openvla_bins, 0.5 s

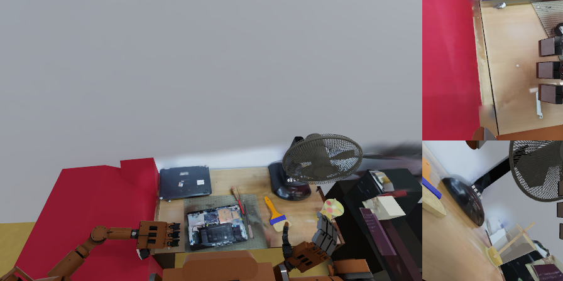R 439 433 1082, -5 -45 89, -100 1 -5, 114, tips -129 -30 147, -226 -162 112, -204 -195 108, -177 -221 95. L -291 533 1109, -49 40 77, 60 -49 64, 91, tips -133 48 137, -181 149 122, -158 180 123, -130 204 112. Camera 1226, -1 -67 -74

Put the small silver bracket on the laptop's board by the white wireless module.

128 128 128 128 128 128 255 128 128 128 128 128 128 128 128 128 128 128 128 131 132 125 128 125 125 190 128 128 128 129 127 127 128 128 128 128 128 128
